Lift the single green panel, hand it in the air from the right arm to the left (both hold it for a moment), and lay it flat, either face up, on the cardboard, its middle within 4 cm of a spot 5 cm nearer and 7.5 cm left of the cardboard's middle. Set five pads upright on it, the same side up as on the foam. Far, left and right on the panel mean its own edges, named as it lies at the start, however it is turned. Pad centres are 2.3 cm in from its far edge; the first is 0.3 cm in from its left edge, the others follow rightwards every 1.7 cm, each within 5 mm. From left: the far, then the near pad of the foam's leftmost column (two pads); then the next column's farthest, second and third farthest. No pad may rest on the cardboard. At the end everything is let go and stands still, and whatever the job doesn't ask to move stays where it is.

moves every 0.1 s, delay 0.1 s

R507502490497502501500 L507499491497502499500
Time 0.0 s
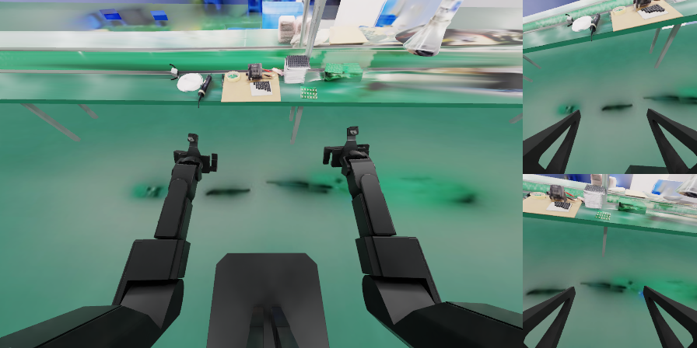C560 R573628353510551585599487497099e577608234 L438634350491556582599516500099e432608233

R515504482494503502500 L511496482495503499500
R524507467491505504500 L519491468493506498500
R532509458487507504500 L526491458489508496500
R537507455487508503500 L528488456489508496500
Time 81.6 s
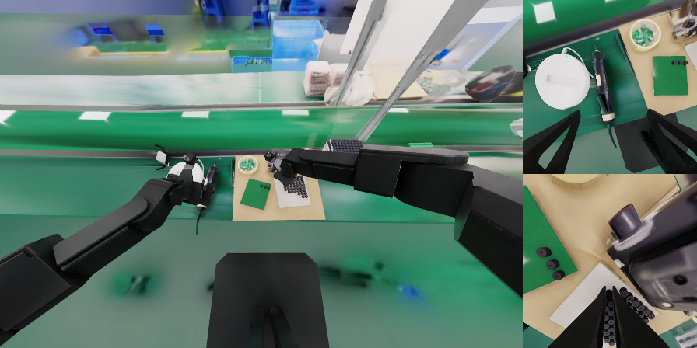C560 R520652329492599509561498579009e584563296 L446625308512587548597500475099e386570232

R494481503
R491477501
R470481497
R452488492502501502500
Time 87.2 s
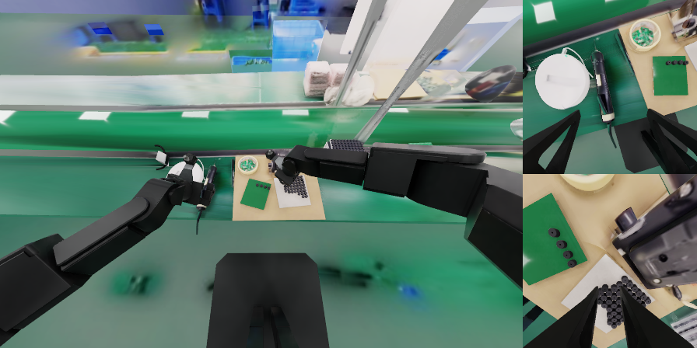C560 R521645327490599508561500579031e588561295 L446625308512587548597500475099e386570232

R498505496
R498504497
R499504497
R498503497
R498503497
R499503497
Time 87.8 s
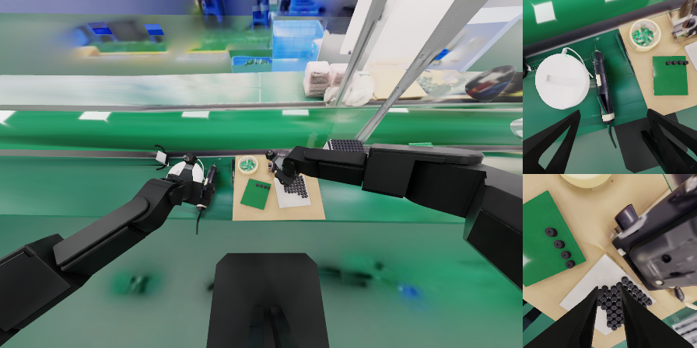C560 R521647327490599508561499579031e588561295 L446625308512587548597500475099e386570232

R501503498
R501502499
hold
hold
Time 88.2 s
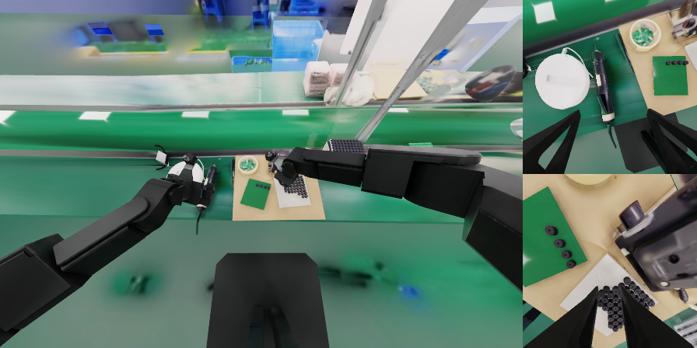C560 R521647326491599508561499579031e587562295 L446625308512587548597500475099e386570232

hold
R498499498501496499495
R497499497502492499495
R496499497501493500488
R497498501501495500492
R498500501501497500500
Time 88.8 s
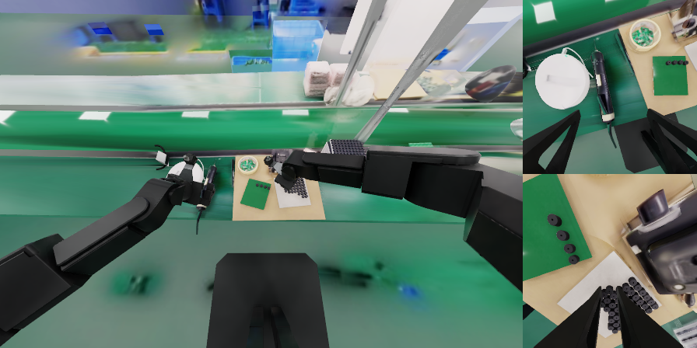C560 R521649324492599508554498584020e587562295 L446625308512587548597500475099e386570232

R498501501
R499500503
R500500504
R500501504
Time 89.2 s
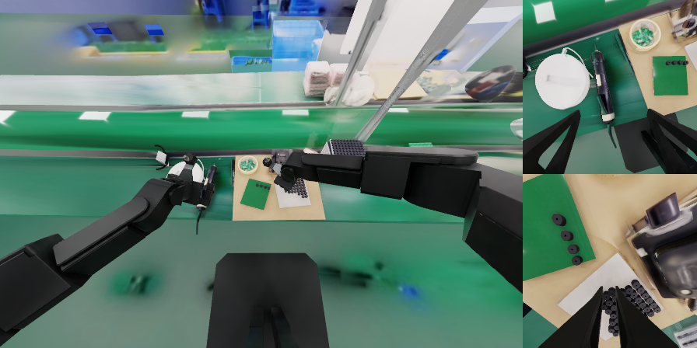C560 R520650324491599508553498585017e586562295 L446625308512587548597500475099e386570232

R499503504
R499504503
R499504502
R502503500
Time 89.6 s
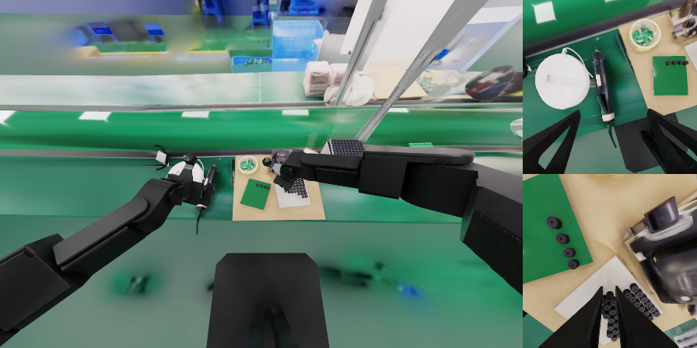C560 R519651325491599509553497585017e585562295 L446625308512587548597500475099e386570232

R504501498
R504500498
R505500498
R504500499
R505500499
R504499499
R505499499
R505499499
R505499499
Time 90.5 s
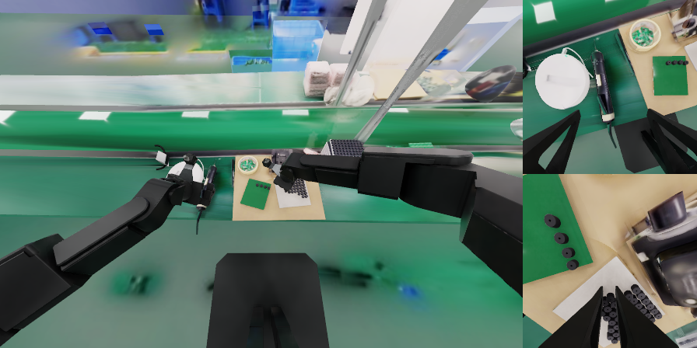C560 R520652325491599509553497585017e585563295 L446625308512587548597500475099e386570232

R504500500
hold
hold
hold
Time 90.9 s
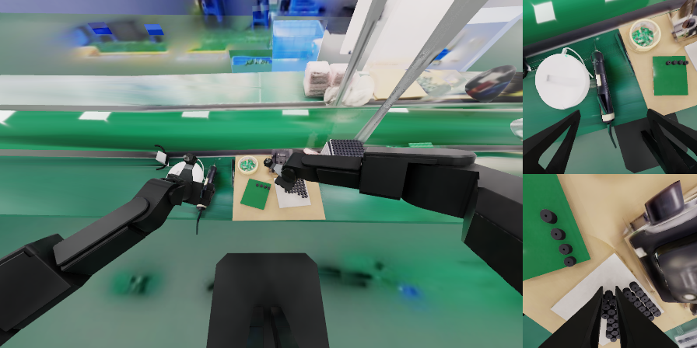C560 R521652325491599509553497585017e586562295 L446625308512587548597500475099e386570232

R500500500500500500492
R500500500500500500492
R500500500500500500495
hold
hold
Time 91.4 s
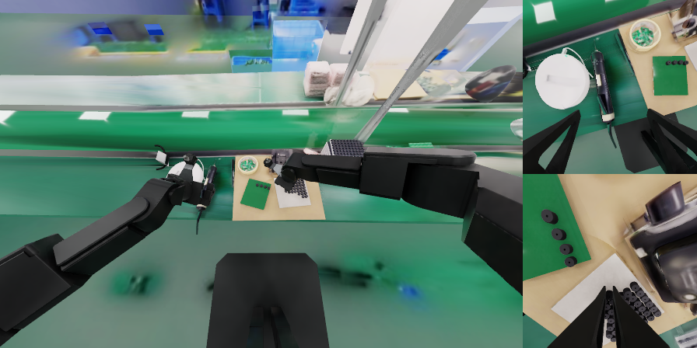C560 R521652325491599509553497585009e586562295 L446625308512587548597500475099e386570232

hold
R497497502
R495494504
R493491505
R492488506
R493486506
R494484509
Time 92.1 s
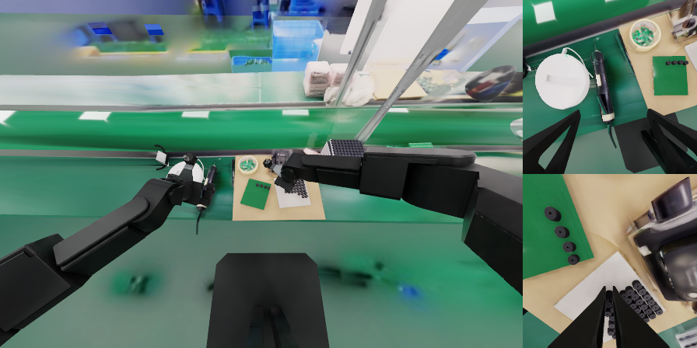C560 R520651323492599507552498585009e586562295 L446625308512587548597500475099e386570232

R493480510
R494477511
R480482508502503502500
R467488506502505502500
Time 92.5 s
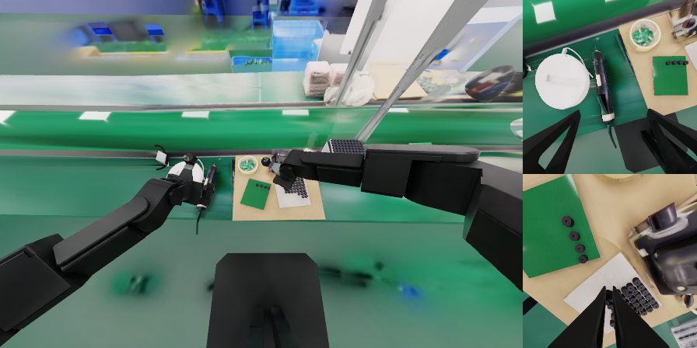C560 R519648323492599507552498586009e586561296 L446625308512587548597500475099e386570232

R449493499501504502500
R439494497501504503500
R442499494500505502500
R451502495499507501500
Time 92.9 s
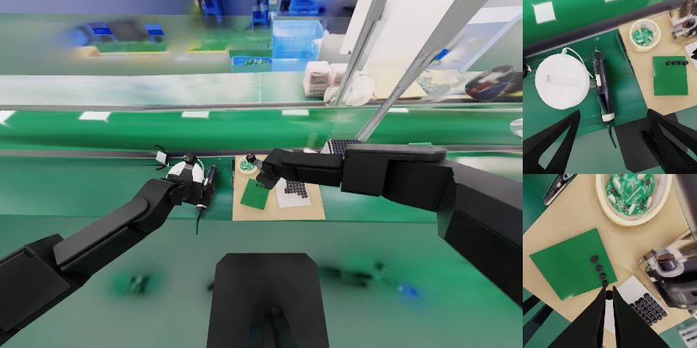C560 R502644323492599510559497581009e574564298 L446625308512587548597500475099e386570232

R461501498500506501500
R469499500500504501500
R484502506
R492506510
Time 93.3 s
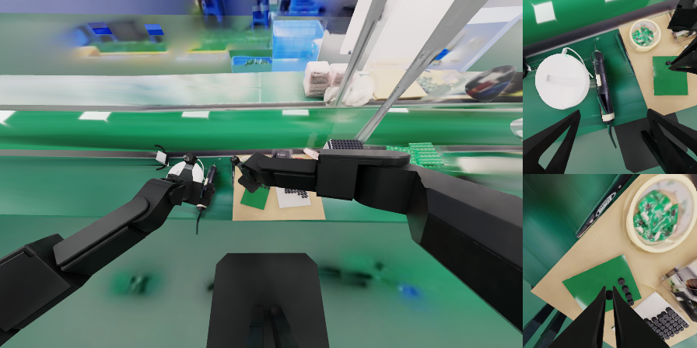C560 R489645320492599510563497578009e562567297 L446625308512587548597500475099e386570232

R497505512
R496503511
R493500508
R493498506
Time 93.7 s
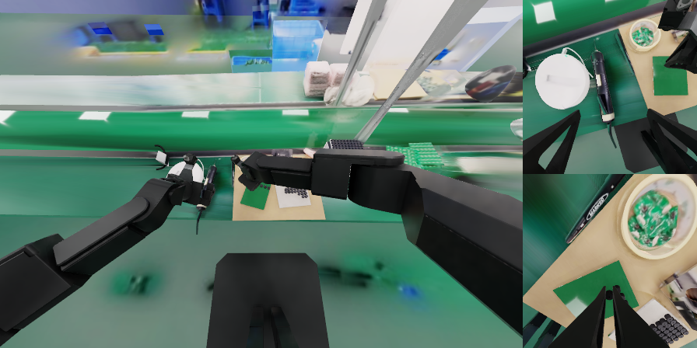C560 R489648323494599510563496577009e560567297 L446625308512587548597500475099e386570232

R493497505
R493496504
R493496504
R493496503
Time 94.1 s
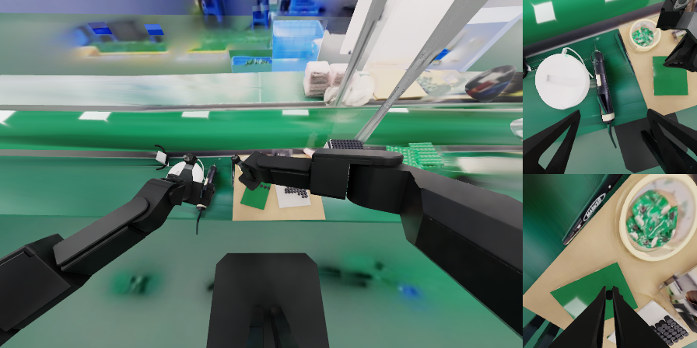C560 R490649324494599510564496577009e559567297 L446625308512587548597500475099e386570232

R493496503
R494496502
R497498502
R499498502
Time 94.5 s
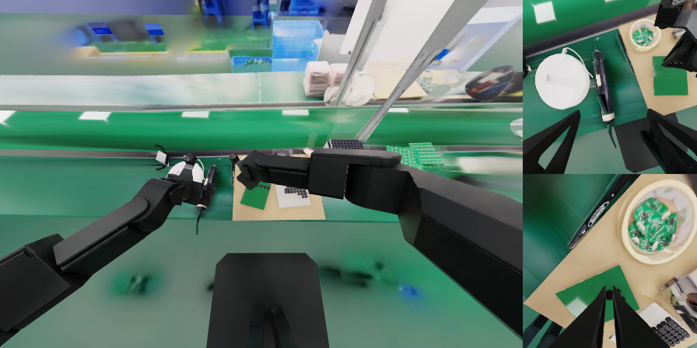C560 R488648324493599510564497577009e558567297 L446625308512587548597500475099e386570232

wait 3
R500503501
R500506502
R501507503
R501505501
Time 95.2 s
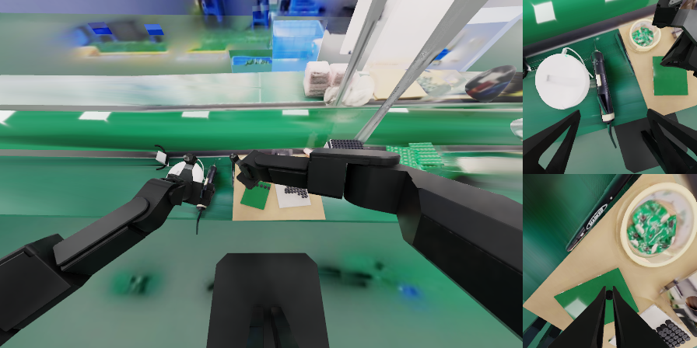C560 R488649325492599510564497577009e558567297 L446625308512587548597500475099e386570232

R501505501
R500506502
R500505501
R501504499
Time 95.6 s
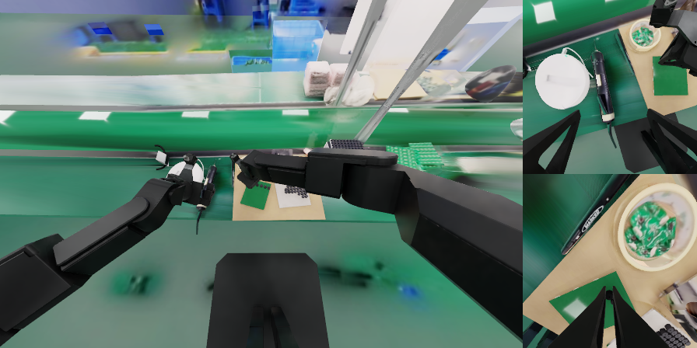C560 R488650326492599510564497577009e557567297 L446625308512587548597500475099e386570232

R501502498
R500502498
R500502498
R500502498
R500502498
R500502498
R500502498
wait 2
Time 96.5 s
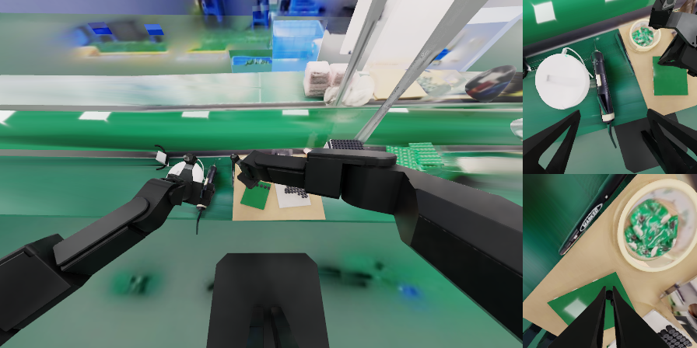C560 R488651326493599510564497576009e556568297 L446625308512587548597500475099e386570232

hold
R500500500500500500513
R500500500500500500513
R500500500500500500508
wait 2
